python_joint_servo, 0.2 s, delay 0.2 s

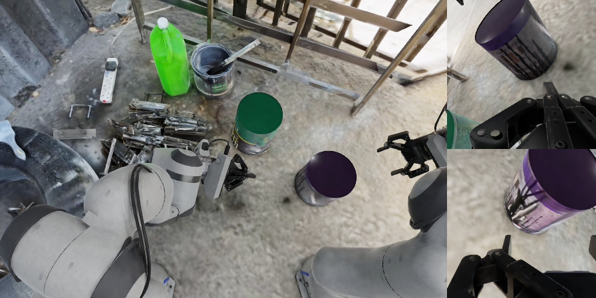R joints -19 5 -27 -125 25 93 -10, 339 -505 210, -8 67 -74, 77 51 38, 88. L joints -19 -2 -11 -153 -101 127 7, 325 -68 171, -4 -89 -46, -74 33 -58, 0. Camera 37 50 1124, 38 -3 -93, -5 -100 1
right.servo_j([-0.340, 0.088, -0.477, -2.190, 0.437, 1.623, -0.172])
right.gripper.move(0.088)
left.servo_j([-0.335, -0.037, -0.189, -2.665, -1.764, 2.208, 0.124])
left.gripper.move(0.000)

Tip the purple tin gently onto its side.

right.servo_j([-0.275, -0.188, -0.403, -2.393, 0.310, 1.771, -0.420])
left.servo_j([-0.368, 0.005, -0.241, -2.665, -1.841, 2.327, 0.623])
